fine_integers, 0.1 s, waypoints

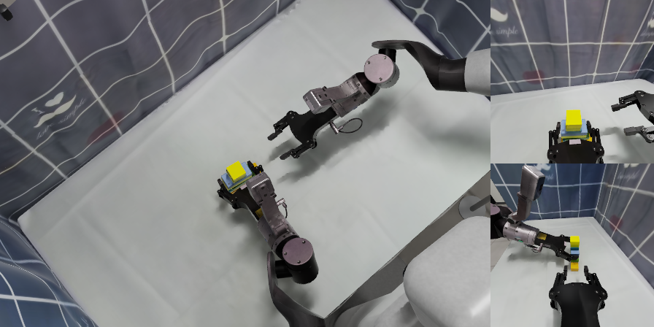R 445 -55 120, 15 90 -42, 99 -16 1, 42. L 460 53 77, 90 -13 -42, -14 -99 0, 68. Camera 178 263 1477, 20 -17 -97, -65 -76 0
44477,-5463,11985,-16575,-14208,-10691,4214,46005,5344,7739,25791,-1817,16383,6754

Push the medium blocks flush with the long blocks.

44432,-5542,11883,-16589,-14261,-10713,4304,46033,5328,7518,25845,-1936,16308,5994
